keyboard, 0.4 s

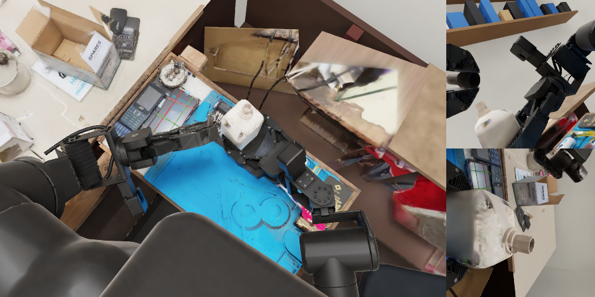R 34 760 195, -64 35 68, 74 2 68, 74. L -21 633 150, 97 -2 24, -10 87 48, 23. Camera 870, 0 98 18, 100 0 0

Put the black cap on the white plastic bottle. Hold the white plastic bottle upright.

R> x41 L> d14 r15 w17 i16 e1 j1 x23
